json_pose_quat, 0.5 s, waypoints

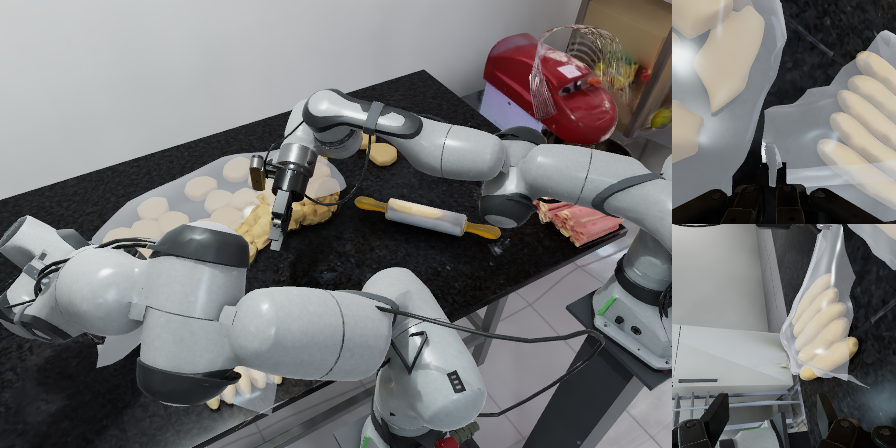R 444 345 167, -68 63 -38, 37 -15 -92, 70. L 453 630 57, -19 -45 -87, -81 -43 40, 9. Camera -327 629 1057, 61 -34 -72, -49 -87 0
{"right": {"position": [0.444, 0.345, 0.167], "rotation": [0.524, -0.735, -0.387, 0.187], "gripper": 0.070}, "left": {"position": [0.453, 0.630, 0.057], "rotation": [0.252, 0.846, -0.470, 0.029], "gripper": 0.009}}

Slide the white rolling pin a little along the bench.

{"right": {"rotation": [0.524, -0.736, -0.387, 0.187]}, "left": {"position": [0.452, 0.629, 0.054], "rotation": [0.260, 0.846, -0.465, 0.012], "gripper": 0.000}}
